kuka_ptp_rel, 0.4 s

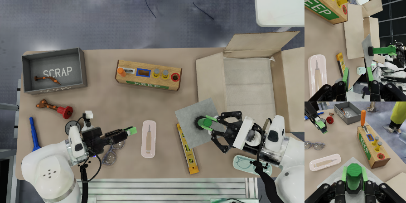R joints 9 -30 4 -148 75 133 -101, 451 -173 256, 35 80 -49, 92 -40 1, 29. L joints -18 -21 -7 -152 -109 135 54, 423 80 188, 34 -88 -34, -5 -38 93, 37. Camera 445 -2 904, 11 1 -99, 1 -100 -1

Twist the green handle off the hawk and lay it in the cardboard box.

R: PTP_REL {A1 3.46, A2 -1.54, A3 4.94, A4 -1.17, A5 4.45, A6 5.63, A7 2.48}
R: GRIP(0.4)
L: PTP_REL {A1 -1.33, A2 0.45, A3 0.95, A4 -4.98, A5 -10.54, A6 -7.73, A7 6.78}
L: GRIP(36.9)
